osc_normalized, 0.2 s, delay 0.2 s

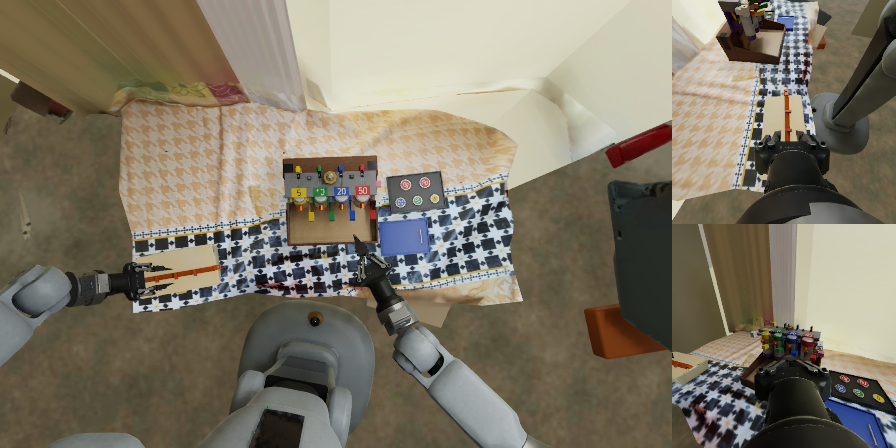R 436 -74 167, 77 57 -28, 59 -81 0, 0. L 251 390 76, 17 -47 -87, -94 -33 0, 36. Camera 364 -40 1082, 10 2 -99, 18 -98 0

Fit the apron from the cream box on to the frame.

[0.000, 0.000, 0.000, 0.000, 0.000, 0.000, 1.00, 0.005, -0.013, -0.016, 0.000, 0.000, 0.000, 0.33]
